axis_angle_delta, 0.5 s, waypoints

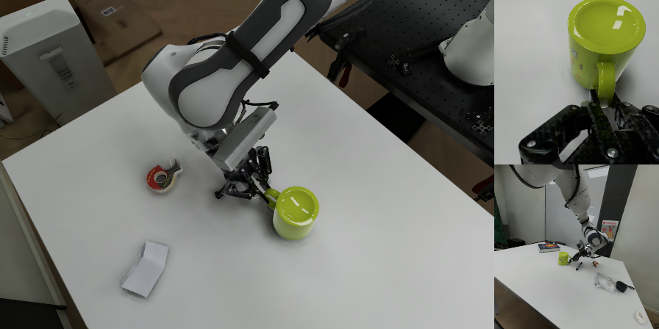R 611 -92 46, -15 69 -70, 98 20 0, 18. Camera 811 75 691, -30 -34 -89, -75 66 0

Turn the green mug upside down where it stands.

position: 0.1 0.4 -1.0; rotation: -0.26 0.71 -0.66 2.2; gripper: 4.6
